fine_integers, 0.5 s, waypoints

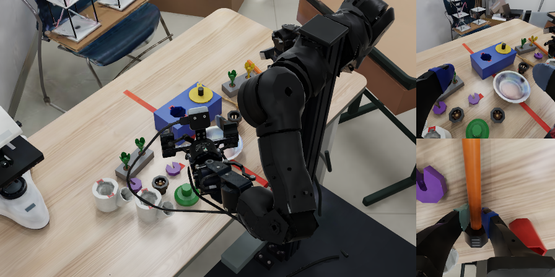R 249 -286 19, -4 1 -100, -33 -94 1, 14. L 215 128 239, 79 -59 -20, -59 -80 2, 100. Camera -372 735 1126, 45 -50 -74, -74 -67 0
24891,-28568,1938,30947,-5240,-699,1389,21529,12766,23863,20551,-6554,16655,10000

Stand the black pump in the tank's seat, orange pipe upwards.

24362,-28032,7686,30952,-4279,559,0,20495,6364,22027,20652,-6260,17055,5260
